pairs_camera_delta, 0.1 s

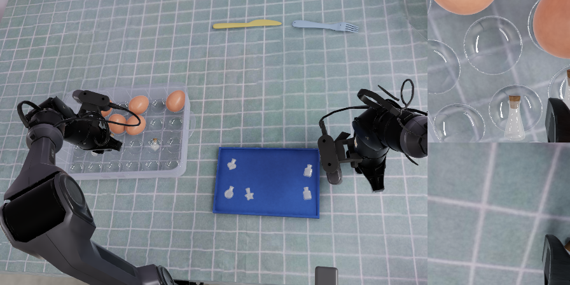R 301 44 844, 21 33 92, -11 -93 36, 13. L -248 3 966, 23 23 95, 92 27 -29, 14. Camera 863, -21 -38 -90

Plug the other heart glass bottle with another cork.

R: position x=+10 y=-9 z=-2 rotation rx=-2.3 ry=+4.0 rz=+9.2 grip=-1 | L: position x=+16 y=+17 z=+5 rotation rx=-3.3 ry=+2.8 rz=+0.7 grip=-6
